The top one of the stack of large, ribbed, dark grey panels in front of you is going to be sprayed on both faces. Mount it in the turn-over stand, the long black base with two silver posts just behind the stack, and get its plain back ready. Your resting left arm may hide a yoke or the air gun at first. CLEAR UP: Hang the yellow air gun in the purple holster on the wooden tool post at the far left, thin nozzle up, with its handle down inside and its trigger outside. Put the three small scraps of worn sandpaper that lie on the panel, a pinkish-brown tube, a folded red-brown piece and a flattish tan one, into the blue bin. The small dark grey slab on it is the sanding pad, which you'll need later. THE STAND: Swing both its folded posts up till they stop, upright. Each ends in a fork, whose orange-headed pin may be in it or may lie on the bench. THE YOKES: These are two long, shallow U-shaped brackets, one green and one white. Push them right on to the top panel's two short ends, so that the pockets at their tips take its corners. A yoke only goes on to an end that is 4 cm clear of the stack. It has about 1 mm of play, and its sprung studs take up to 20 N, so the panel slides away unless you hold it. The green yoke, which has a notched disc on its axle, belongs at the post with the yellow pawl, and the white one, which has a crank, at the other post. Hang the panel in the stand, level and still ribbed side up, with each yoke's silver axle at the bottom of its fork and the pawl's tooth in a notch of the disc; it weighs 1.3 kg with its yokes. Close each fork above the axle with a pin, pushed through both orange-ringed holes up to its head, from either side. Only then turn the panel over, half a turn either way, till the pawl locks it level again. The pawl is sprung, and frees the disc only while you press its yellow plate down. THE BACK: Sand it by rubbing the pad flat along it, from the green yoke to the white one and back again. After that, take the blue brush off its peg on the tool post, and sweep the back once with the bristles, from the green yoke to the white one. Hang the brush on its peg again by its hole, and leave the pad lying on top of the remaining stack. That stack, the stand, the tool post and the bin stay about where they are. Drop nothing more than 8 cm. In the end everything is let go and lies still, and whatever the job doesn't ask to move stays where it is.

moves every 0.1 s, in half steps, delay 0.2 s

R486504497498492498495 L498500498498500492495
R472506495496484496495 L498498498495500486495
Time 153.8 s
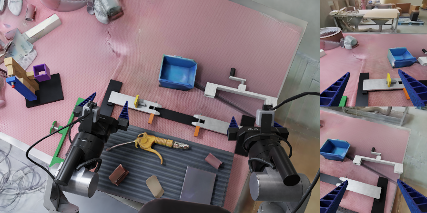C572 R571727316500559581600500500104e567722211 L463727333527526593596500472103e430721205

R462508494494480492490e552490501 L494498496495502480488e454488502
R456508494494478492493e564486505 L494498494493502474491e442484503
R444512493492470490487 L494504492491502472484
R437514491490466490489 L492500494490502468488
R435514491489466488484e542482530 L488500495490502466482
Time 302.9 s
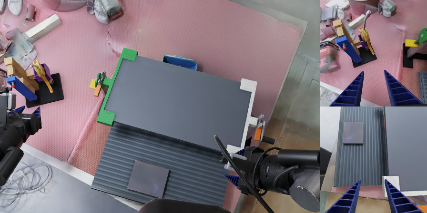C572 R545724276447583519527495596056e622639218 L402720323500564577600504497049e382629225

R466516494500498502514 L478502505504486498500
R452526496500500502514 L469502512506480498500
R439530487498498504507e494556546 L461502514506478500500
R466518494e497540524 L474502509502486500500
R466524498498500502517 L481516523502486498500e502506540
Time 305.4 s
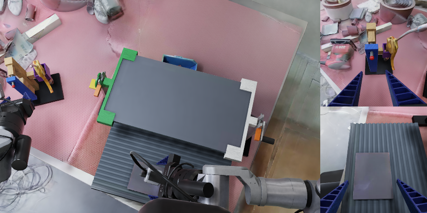C572 R494755271440578515525501597102e598687249 L389725334478558579596500527049e382635239

R498512504
R498512504
R502512504
R506510506
R506506506
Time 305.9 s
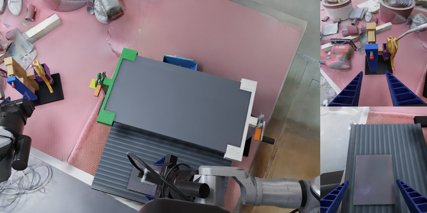C572 R492756271440578515525501597102e596689250 L389725334478558579596500527050e382635239

R504504504
R504504504
R506504506
R506504506
R506504506
R506504506
R506504506
R506504506
R504504504
R502502502
hold
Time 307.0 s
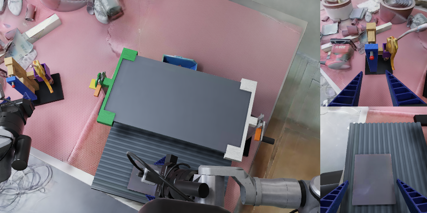C572 R493757271440579516526500597102e596689250 L389725334478558579596500527050e382635239

hold
R502508500
R504514500
R504520500
R502520500
R500518500
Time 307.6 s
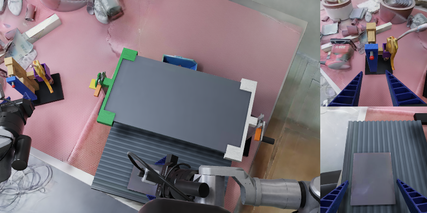C572 R493759271440579516526500597102e596690249 L389725334478558579596500527050e382635239

R498508498
R500508498
R498510498
R498512498
R498510500
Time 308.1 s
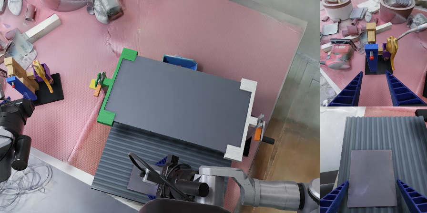C572 R494763272441579516526500597102e596691248 L389725334478558579596500527050e382635239

R498510500
R498506498
R498502498500500500460
R498500498500500500460
R498500498500500502460
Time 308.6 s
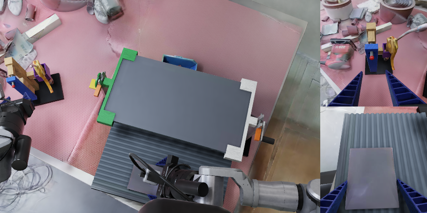C572 R494764272441579516526500597091e596692248 L389725334478558579596500527050e382635239

R498500498500500502460
R500500498500500500460
hold
hold
hold
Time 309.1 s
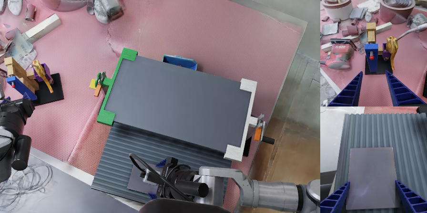C572 R494764272440579516526500596091e596691248 L389725334478558579596500527050e382635239

hold
R500486502
R500470504
R501436512
R503410514
R501392518
R501388516
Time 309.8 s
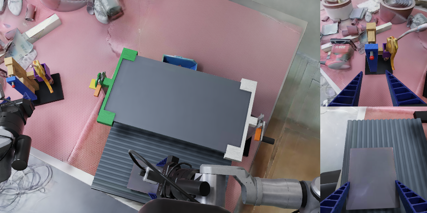C572 R494753272441579516527501596091e597686251 L389725334478558579596500527050e382635239

R497388528e501448528
R498392538e495450526
R489412567
R484432591
R482462591
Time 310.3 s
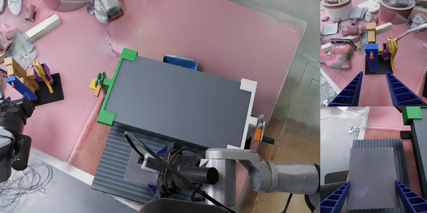C572 R494727280440579515526501597091e596674258 L389725334478558579596500527050e382635239

R482484581
R484496573
R490496547
R488496547
R483498561
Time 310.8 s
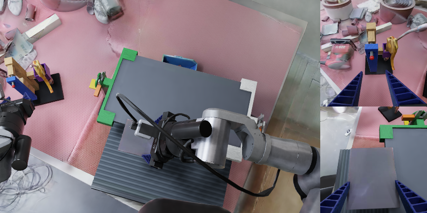C572 R490723298441579516526500596091e589670264 L389725334478558579596500527050e382635239

R484498575e459510518
R490498547e474512509
R488500545
R485502561
R484498573500504502490
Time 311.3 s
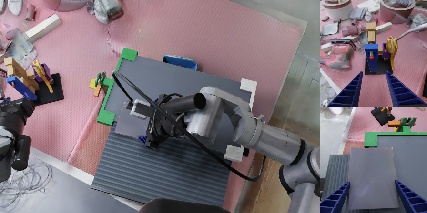C572 R487724311440579516526500597091e582671268 L389725334478558579596500527050e382635239

R490498547
R490498545
R485498553
R487496557
R492498546
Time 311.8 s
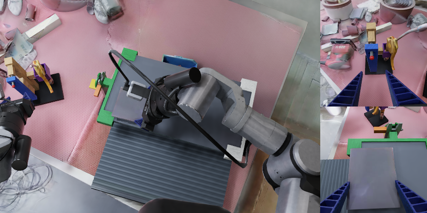C572 R483724327440578517527500596091e572670271 L389725334478558579596500527050e382635239

R493496530
R495506518
R495512514
R495514512
R496512510
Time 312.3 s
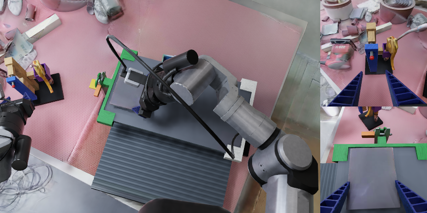C572 R482726333440578517527500596091e565670273 L389725334478558579596500527050e382635239

R496510508
R496508506
R496508506
R496508506
R496508506
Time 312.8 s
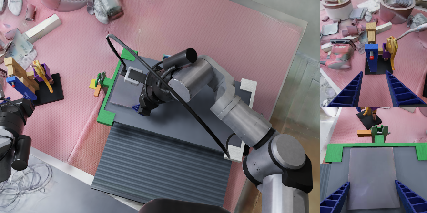C572 R482728335440578517527500596091e563670273 L389725334478558579596500527050e382635239

R498504504
R498500500
hold
hold
hold
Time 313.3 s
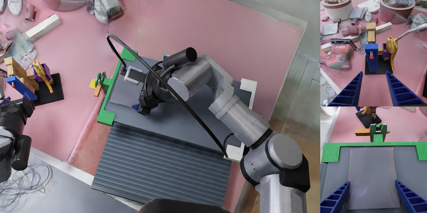C572 R481729336440578517527500596091e562671273 L389725334478558579596500527050e382635239

hold
R500500500
R500502500
R500506500
R500508500
R500510500
R500512500
R502512498
R502512498
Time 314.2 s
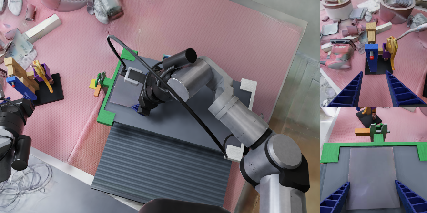C572 R481731336440578517527500596091e562671273 L389725334478558579596500527050e382635239

R502510498
R500500500
hold
hold
hold
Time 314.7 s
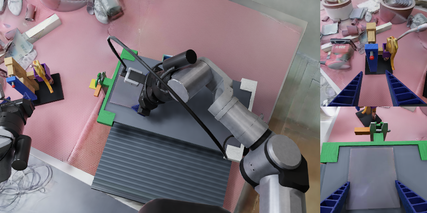C572 R481731336440578517527500596091e563672273 L389725334478558579596500527050e382635239

hold
R500502498
R502502498
R520504493
R539504486
R561506483
R571508479
R549508484
R549508484
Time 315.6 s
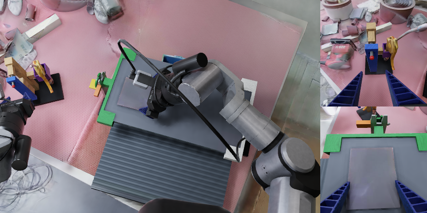C572 R491731333439578517527499596091e571673271 L389725334478558579596500527050e382635239

R563506479
R551508485
R549508484
R563508479
R553508485e537514476
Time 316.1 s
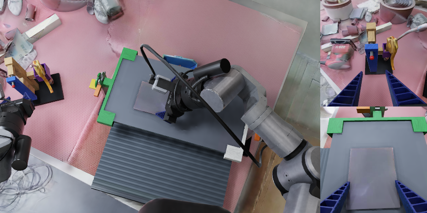C572 R502731329439578517527500596091e583674266 L389725334478558579596500527050e382635239

R549508484e535516474
R563508479
R551508485
R551508483
R565508477
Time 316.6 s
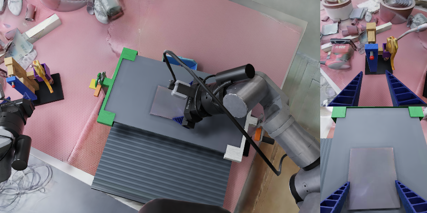C572 R515731326439578518527500596091e593675260 L389725334478558579596500527050e382635239

R551508485
R549508484
R565508479
R553508485
R549508484
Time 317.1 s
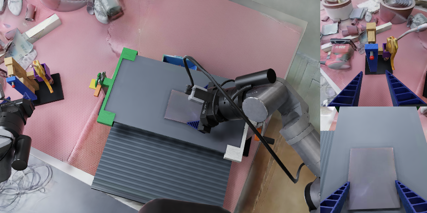C572 R528731322439577517527499596091e601675254 L389725334478558579596500527050e382635239

R565508477
R551508483e523508471
R545508484e517510473
R549506482
R553506483
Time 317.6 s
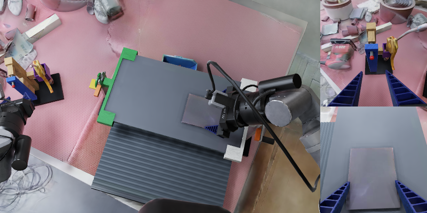C572 R539731318439578517527500596091e607674247 L389725334478558579596500527050e382635239

R532508490
R526508491
R530506491
R530504491
R526506493
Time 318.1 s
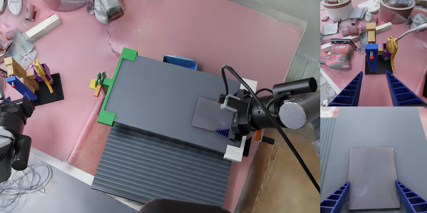C572 R548731316439578517527500596091e610674243 L389725334478558579596500527050e382635239

R522506493e503510488
R520504493e503512488
R514506495
R514504495
R516504495
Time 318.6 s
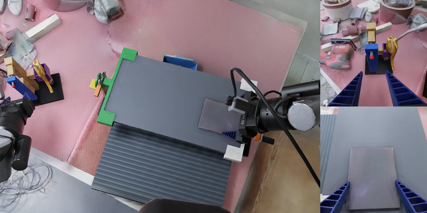C572 R552731315440578517527500596091e611675241 L389725334478558579596500527050e382635239

R516504495
R510504498
R506504498
R506504498
R506502498
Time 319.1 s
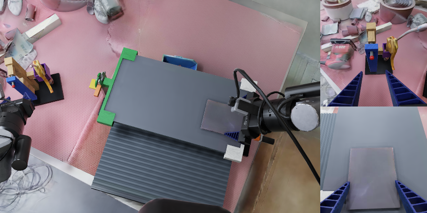C572 R553731314440578517527500596092e611675241 L389725334478558579596500527050e382635239

R506502498
R506504498
R504504498
R504502498
R504502498
R504502498
R504504498
R504504498
R504502500
R504502500
R504502500
R504502500
R504502500
R488502505
R472502507
R453502512
R442502511
R433504513
R427504516
R448504507
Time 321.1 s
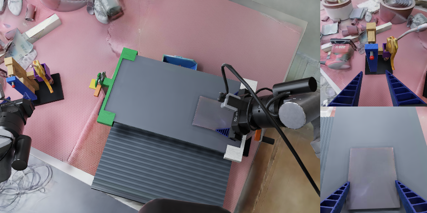C572 R544731318440578518528500596092e608677245 L389725334478558579596500527050e382635239

R450504506e473520519
R437502513e463522528
R446502509
R450504506
R437504513
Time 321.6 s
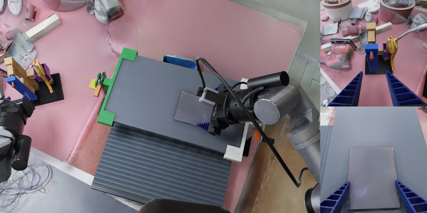C572 R530731322440578517528500596092e600680252 L389725334478558579596500527050e382635239

R448504509
R450506506
R439504513
R450504506
R452504506
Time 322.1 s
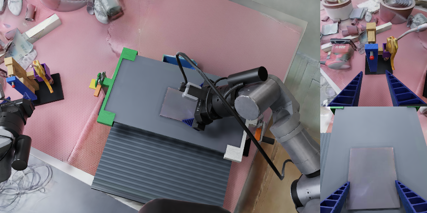C572 R516731326440578518528499596092e591680259 L389725334478558579596500527050e382635239

R437504515
R448504509
R452506506
R439504513
R450504506
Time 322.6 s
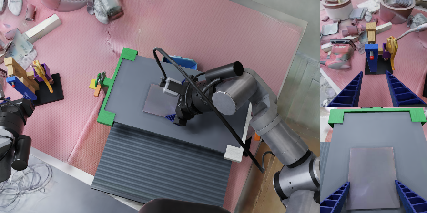C572 R506731329440578518528500596092e582680264 L389725334478558579596500527050e382635239

R450504506e457508512
R439504515e443504517
R450504506
R454504508
R439502515
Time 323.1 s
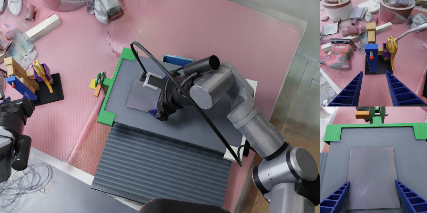C572 R492731333440578517528500596092e570679269 L389725334478558579596500527050e382635239

R452504506
R468506504
R466504508
R474490503
R490476496
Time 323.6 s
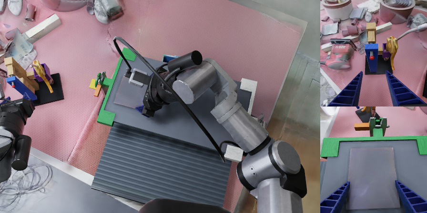C572 R482731336440578517528500596092e563678271 L389725334478558579596500527050e382635239

R503466472
R510462449
R508476450
R505488446
R511496435
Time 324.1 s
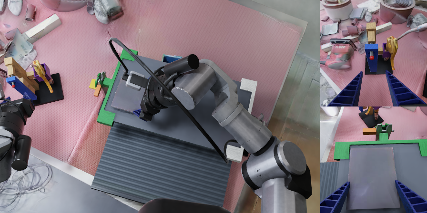C572 R483725328440579517528500596092e567678270 L389725334478558579596500527050e382635239

R514498427
R506498452
R506498454
R513498439
R514498427
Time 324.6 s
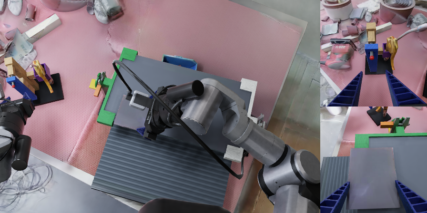C572 R487725314440578517528500596092e578682266 L389725334478558579596500527050e382635239

R506496452
R508498452
R513498439
R514498427
R508496452
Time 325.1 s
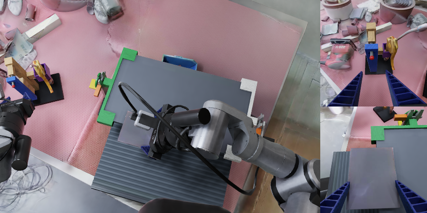C572 R491725299441579517528500596092e585685261 L389725334478558579596500527050e382635239

R508504452 L498502504
R511512439 L496504506
R512518427 L494506506
R506510454e509522478 L496504504
R502526464e505528474 L492508508500502500500
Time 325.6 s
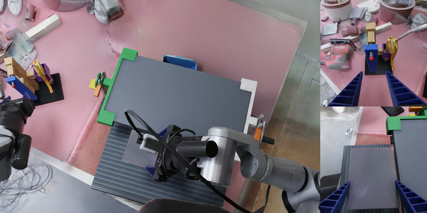C572 R494728284441579517528500596092e592689253 L389725335478557579596500527050e382636240

R498542460 L489514517
R501556448 L485518519
R500532468 L490510510500502502500
R497538478 L493510512
R495554486 L491516518
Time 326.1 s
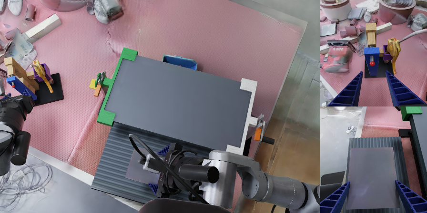C572 R495738276440578517528500596092e594696245 L388728339479557579597500525050e383638243

R495570478 L491518522
R495544486 L491512512
R493540486 L491512512
R494544490 L493514514
R493546486 L493512514
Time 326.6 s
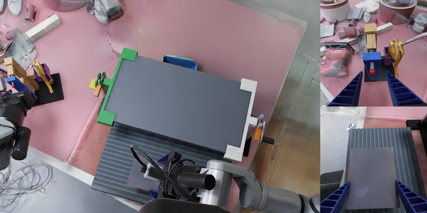C572 R495750273440578518527499596092e595700239 L386731343479557579597500525050e383640246

R494534490 L493510512
R494526492 L492510510
R496514496e491514486 L494506504
R496510498e491512488 L496502500500500500460
R494510500 L498502498500500500460
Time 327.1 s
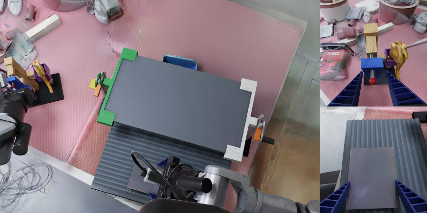C572 R495760271441579517527500596092e594704235 L386733346479557579597500525043e384642249

R494512500 L496502498500500500464
R494510498 L496502498500498500473
R496508498 L496500498500498500473
R496508498 L496500498500498500473
R496508498 L496500498
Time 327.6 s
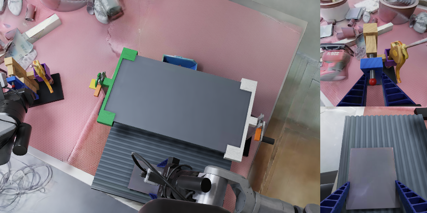C572 R494763271441579517527500596092e593705233 L386733346479557580597500525028e384642249

R494506498 L496500498
R494502498500498500514 L496500498
R494498500500498500513 L496500498
R496496500500500502511 L496500498
R496496500 L496500498
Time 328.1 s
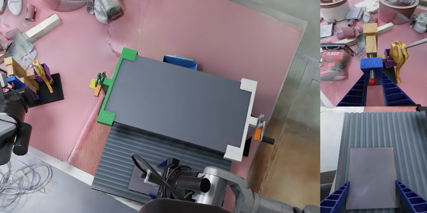C572 R494765271441579517527500596102e593706233 L386733346479557580597500525028e384642249

R496496500
R496496502
R496496502
R496496500
R496496500
R496496500
R496496500
R496496500
R496496500
R498496500
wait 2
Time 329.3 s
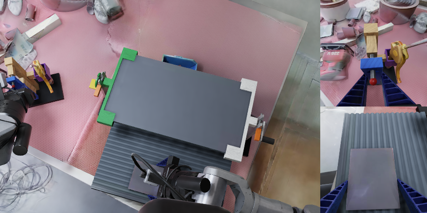C572 R494764271440578517527500596103e593706233 L386733346479557580597500525028e384642249

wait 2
L500500498
hold
L504498494
L506496492
L506498496
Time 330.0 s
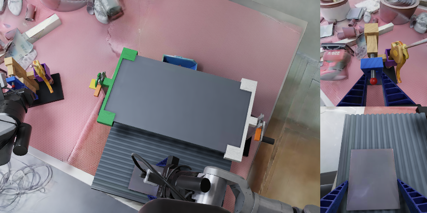C572 R494764271440578517527500596103e593706233 L385733346479557579597500526028e384642249

L508500500
L506500502
L506500502
L506500502
L506500502
L506500502
L506500502
L506500502
L504500502
L504500502
L504500502
L504500502
L504500502
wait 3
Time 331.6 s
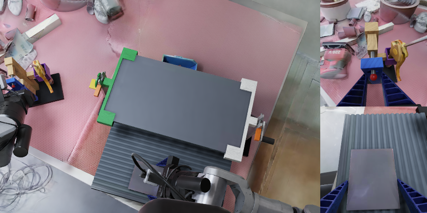C572 R494764271440578517527500596103e593706233 L386733345479557579597500526028e384642248

L502498500
L502498498
L502498494
L502498490
L501500486
L501502484
L501502482
L503502484
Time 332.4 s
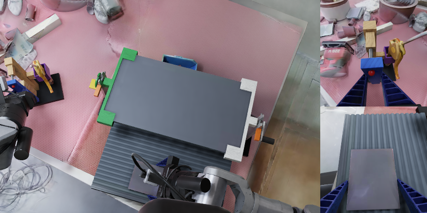C572 R494764271440578517527500596103e593706233 L387733343479557580597500526028e383641247

L503502484
L503500484
L503500482
L501502484
L499502484
